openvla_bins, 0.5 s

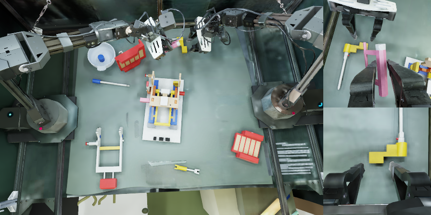R 125 -279 923, -37 20 91, -7 -98 19, 43. L 35 -239 800, 68 2 74, 27 93 -27, 16. Camera 861, -1 -26 -97

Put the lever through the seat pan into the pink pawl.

124 130 135 128 128 128 179 128 128 128 128 128 128 0
